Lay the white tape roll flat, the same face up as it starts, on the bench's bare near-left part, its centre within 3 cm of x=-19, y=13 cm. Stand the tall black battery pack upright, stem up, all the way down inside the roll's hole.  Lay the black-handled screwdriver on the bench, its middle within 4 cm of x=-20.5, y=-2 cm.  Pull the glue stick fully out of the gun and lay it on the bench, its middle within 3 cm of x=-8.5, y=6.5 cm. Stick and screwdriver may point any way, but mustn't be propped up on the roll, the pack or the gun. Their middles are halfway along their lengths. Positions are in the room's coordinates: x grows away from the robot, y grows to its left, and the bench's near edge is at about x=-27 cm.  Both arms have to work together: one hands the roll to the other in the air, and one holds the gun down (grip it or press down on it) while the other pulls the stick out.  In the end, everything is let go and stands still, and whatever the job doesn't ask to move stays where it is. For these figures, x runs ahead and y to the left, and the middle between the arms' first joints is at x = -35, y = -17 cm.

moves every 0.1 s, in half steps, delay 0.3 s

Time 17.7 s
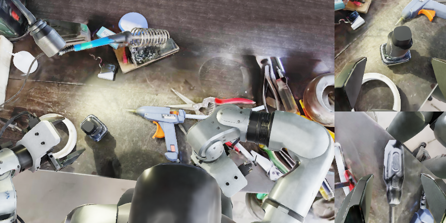C580 R528706252521593469417500444053e560653263 L453694272563565543556500417074e429673207

hold
hold
hold
hold
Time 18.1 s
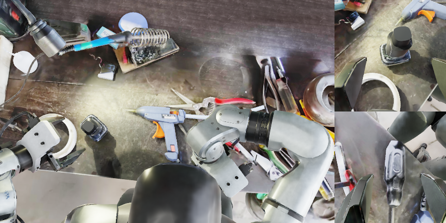C580 R528706252522593469418500442053e560653263 L453694271563564543556500417074e429673207

hold
R502524498500502500500 L515516512500500500494
R503546494500506500500 L531532523500500500494
R501558494500506500500 L541544524498502500490
R500556500e492518503 L539544522498500500493
R500544504e488504505 L532536517
R504538504 L526530513
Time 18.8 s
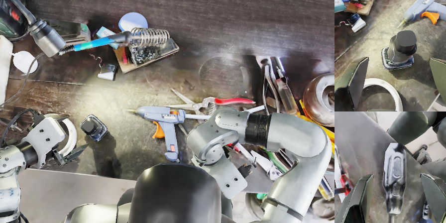C580 R529711251522592468418500443053e560656263 L455696274563563545557501418068e429674208

R504522500 L515520506
R502512498 L508512503
R502504500500500500460 L502506500498502502460
R502502498500500500460 L502502500500502502460
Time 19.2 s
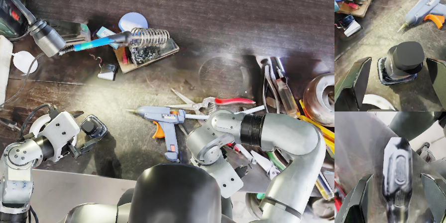C580 R529718251522593469417501444053e559659263 L461702277564563545558499418063e429676211

R500502498498500500460 L500502500500502502460
R500502496498500500469 L500502502500502502460
R500500498498500500469 L500502502500502502460
R500500496500502500469 L500502500498500502460
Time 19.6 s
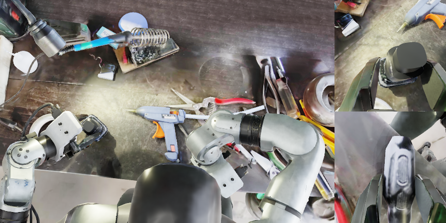C580 R529719251522593470417501444033e559659263 L461702277563563544558499418043e428677212

hold
hold
hold
hold
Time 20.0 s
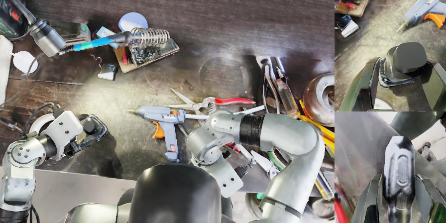C580 R529719251522593470417501444033e559659263 L461702278564564544557500418043e428677212

R499492506511500511490 L498466500
R495482515526500519490 L500430500
R483460552526498517490 L479408496504492498490
R471442584519496512490e473436513 L461408492506486495490
R452432575505512506490e448426522 L420440488506470495490
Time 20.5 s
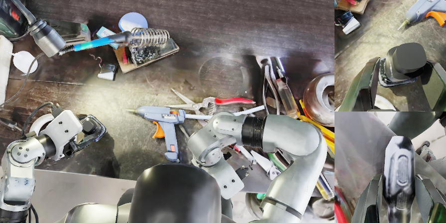C580 R529719251519594471416500445033e560658263 L460701278561566544559499419043e428675213

R445434546496528500490 L398468487506462497490
R431460515490542499490 L392488487506460499490
R427478514492550499490 L396492491506464503490
R427492512492552499490 L437490497506480501490
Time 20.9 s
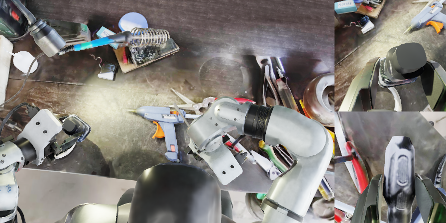C580 R524709262513597481416501446033e557649264 L452690275557566550568498426043e427672211

R427492516494554499490 L470492499506492501490
R425492518494552499490e450486505 L494490501
R425490518496554498490e450484503 L498492500
R425492518496554500490 L500492502
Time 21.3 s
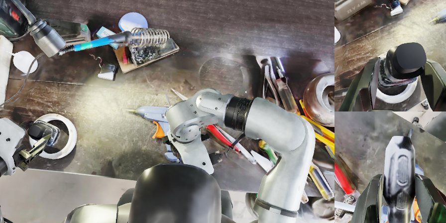C580 R511707263508595471405498470033e549647266 L436690274546565561581498442043e429672206

R425494516494554501490 L500494502
R421492518494552501490 L500494500
R419490519496552500490
R409494510498554500490
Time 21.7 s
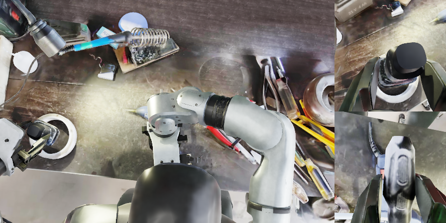C580 R499707264500594466400500499033e540646267 L436689274546565561581499441043e430672205

R399498499498554502490
R388508486500552502490
R383512480502552502490
R393512481504546502490
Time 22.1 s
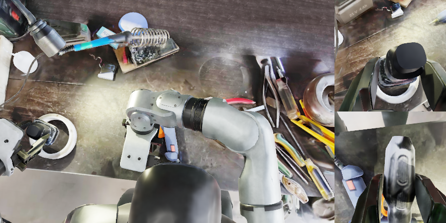C580 R486708263492593463404502528033e531648267 L436688274546564562581500441043e430672205

R410508487504542502490
R446498502502528504490
R475492509502514504490
R492490515502506504490
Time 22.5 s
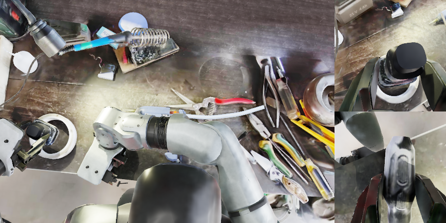C580 R467712257483593467414503551033e518651263 L436688274546564562581500441043e430672205

R495490509
R495490509
R495492507
R496494504
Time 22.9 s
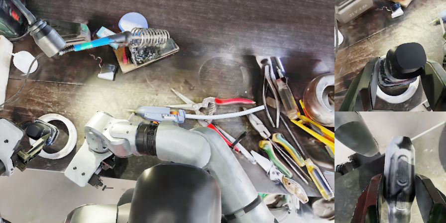C580 R463713257480593469418502558033e514652260 L436688274546564562581500441043e430672205

R496496504
hold
hold
hold
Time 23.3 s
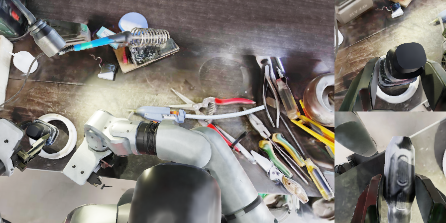C580 R462712258479593469419501559033e514652260 L436688274546564562581500441043e430672205

hold
R499518490 L500526502
R498538480 L500550502
R500546478 L500566502
R504542481 L500566502
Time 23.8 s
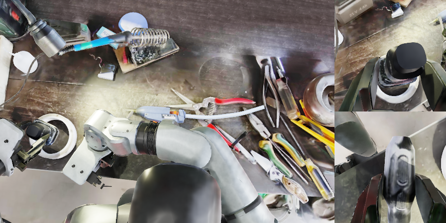C580 R462712258478593470419500559033e514652260 L436689274546564562580500441043e430672205

R503526492 L502556502
R504516496 L502546502
R504508500500500498517 L504526502498502502526
R504506502500502498517 L504512502500502502526
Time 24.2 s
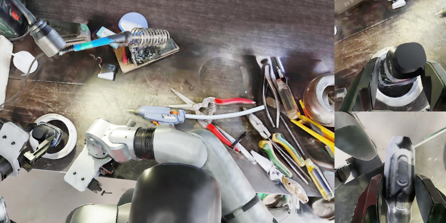C580 R461718254478592469419500559033e513655260 L436698274546563562581499441042e432676204

R504506502500502498514 L504504502500502502523
R504506500 L504504502500502500505
R504504500 L504504502
L502504502
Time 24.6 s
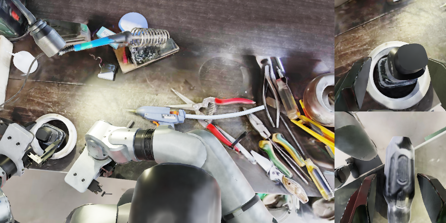C580 R461718254478592469419500559046e513656259 L436702274546564562581500441065e433678203

hold
hold
hold
hold
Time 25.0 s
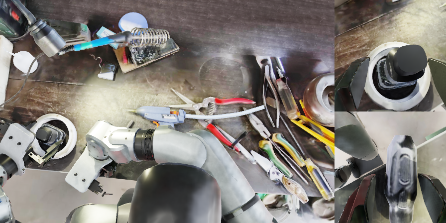C580 R462719254478593469419501559047e513656260 L436703274546564562580499441067e433678203

hold
R502464502 L498468496
R502428502 L495438492502498500500
R544418517496512504500 L508400499519492486500
R583432527491524507500 L523382508535486474500
R621458544489534509500 L570420517533508472500
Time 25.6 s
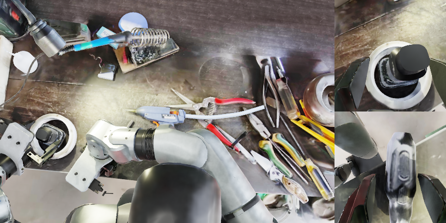C580 R462716255479593471420500559047e515654261 L435701274545565562581500441067e433678203

R628478535487532509500e653494522 L611468521522534480500
R633486540487534509500e655508502 L639508524511556487500
R630486547491532509500 L647524521505562489500
R628484549495530513494 L641536521500566498500
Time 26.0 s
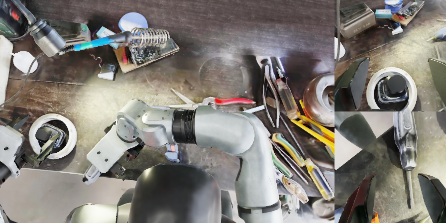C580 R478705264470591472431499573047e533645266 L441685276551548571581501441067e433679205

R628488547494530517494 L635546520494568505500
R633498540492530521492 L609560519490568519493
R633500538491528527495 L588570517487564530493
R631500541493528529493e570540434 L568572513485558534491
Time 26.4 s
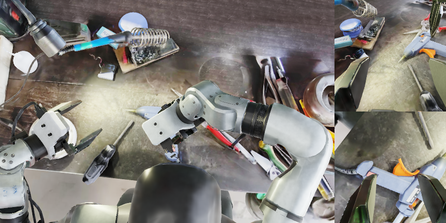C580 R503704274457587476452501588044e559647262 L466688281575543550554502416067e430682215

R625498541497526528495e547542449 L559568510485552532495
R605490543503522526494 L553568506483548530493
R589484543504520522500 L549566505483546530495
R547484529504512516500 L528552499486530522500
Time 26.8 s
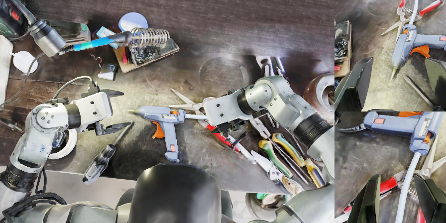C580 R528707279441578479472505596036e575652251 L482697286580558518518506402058e427678235

R518484518505506510500 L509536493489514511500
R499486508505500506500 L499516492494502505500
R497488506
R497490506 L502496500
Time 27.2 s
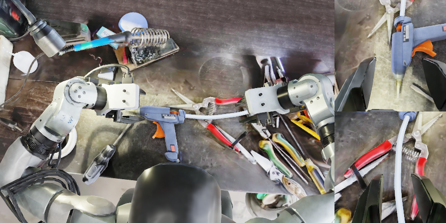C580 R542707284432572485482503598031e578657247 L489705287572569497495501400053e431676250

R494490505 L502494502
R496492504 L502494502
R496494502 L502496502
R498496502 L502496502
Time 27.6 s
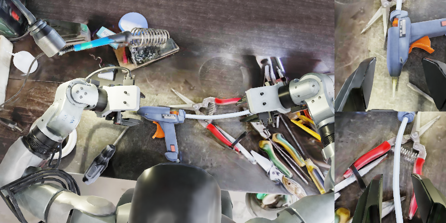C580 R542707285432572486482502598031e578658247 L489707286571570495494499400053e431676250

hold
hold
hold
hold
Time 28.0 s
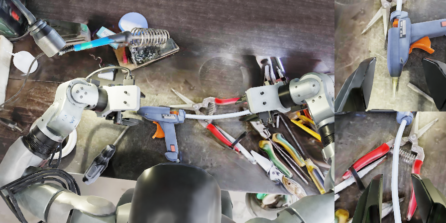C580 R542706285431571486482502598031e578657247 L489706287571570495494499400053e431676250

hold
R496512498 L514518499
R492524499500502500500 L528534497
R490534497 L526550495500500500494
R493540495 L512554497500500502494
R497538494 L502548500
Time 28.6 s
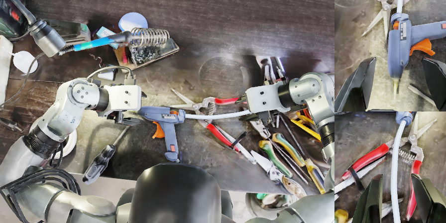C580 R541706285431571487483501598031e578658247 L491707287572569495494499400053e432677250

R502536496 L498540500
R504532496498500498495 L498524498
R504530496498500498495 L498514498
R504526496 L500508498498500502460
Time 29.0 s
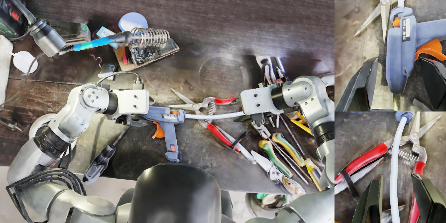C580 R540711285430570487483501598031e577660248 L493714286572569495494500400047e434682250

R503524494 L500506498498500502460
R503518494498500498473 L498504498498500502467
R503514494498500498473 L498504498500500502468
R503510494498500498486 L498504498500500502468
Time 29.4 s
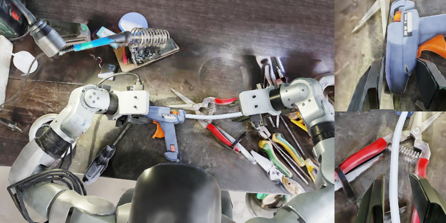C580 R539715285430570487483501599027e576663249 L493716286572569495494500400033e434682249

R503510494498500496492 L500504498500500502468
R501510494498500498492 L498504498
R504510496498500496492 L498504498
R504508496 L498504498
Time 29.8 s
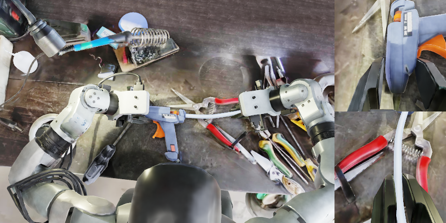C580 R540716285430570488483501599009e576663249 L493716286572569495494500400033e434682250

R502506496 L500504498
R502504498 L498504498
hold
hold
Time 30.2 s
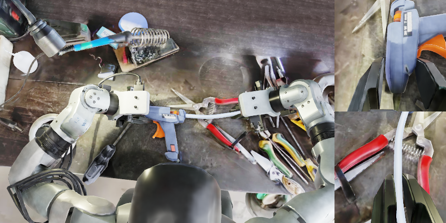C580 R540716285430570488483501599009e576663249 L493716286572569496494500400033e434682250

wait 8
R516492496
R534486496500502500492
R544472495500506500492
R548460499502510502492 L494502501
R533450505505512506492 L494502503
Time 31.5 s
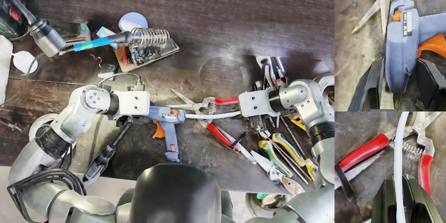C580 R540716284431571487483501599009e576663249 L494716286572569496493501400033e434682250

R524450503505508508492 L496502502
R513462505505506506492
R499474508505502506492
R491482509505500506492
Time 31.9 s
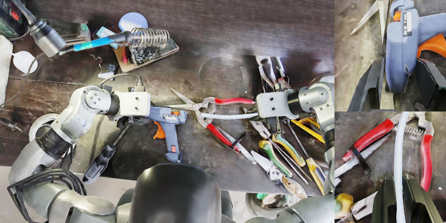C580 R550712283432573490489504599009e579661245 L494716286572569495493501400033e434683249

R493484509505500506492
R491484509507498505492
R493484509507500505492
R495488507505500506492
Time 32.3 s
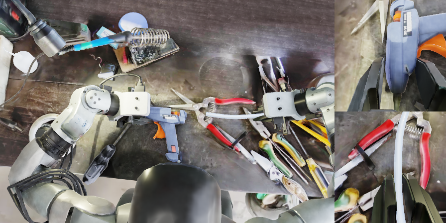C580 R551710283432572491491504599009e580659244 L494716286572569495493501400033e434683249

R496492504
R498496502
hold
hold
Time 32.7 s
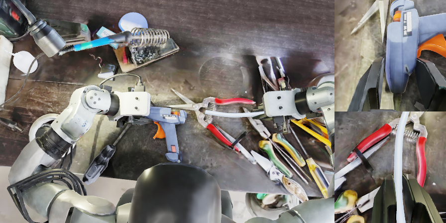C580 R551709284430571492491502600009e580659244 L494716286572569495493501400033e434683250

hold
L500500500498500500514
L500500500500500500514
L500500500500500500512
L512488499505506493500
L510488501503504494500
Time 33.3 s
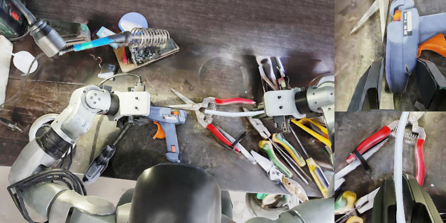C580 R550708284430571492491502600009e580659244 L493718286571571496495499400039e434683249

L508490501504504496500
L504494502
L502462500502500498500
L498432500500498498500
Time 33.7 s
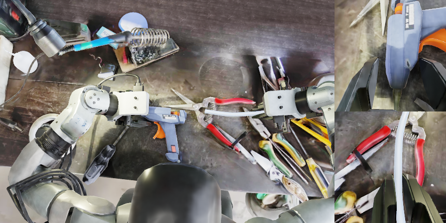C580 R550708284430571492491502600009e580659244 L493718286571571496495499400045e434682249

R472480503 L475410493501480488500
R442460506502500500492 L454408485502464480500
R396466507508498499492 L442416482505454473500
R368486506512498499492 L445414492513454470500
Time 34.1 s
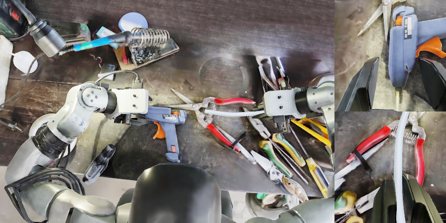C580 R550708284430571492491502600009e580658244 L492711286572570497496501400045e433680248

R352506506514496497492 L435416495515448470511
R350512508518496496492 L423414494517442470511
R352514510520498496492 L398418489512440479513
R355514513522500496492 L380424482507440487507
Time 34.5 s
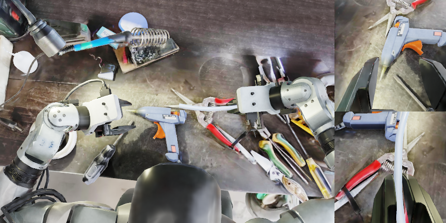C580 R532702286429570496490495599009e579654246 L482699282579559517522498402048e427677233

R355514515524500497492e426534564 L365436476500448500510
R357512519524500497492e412538560 L358446473495452507507
R360504525526500499492 L358454473491456511511
R367502532528502497492 L359458475491454511507
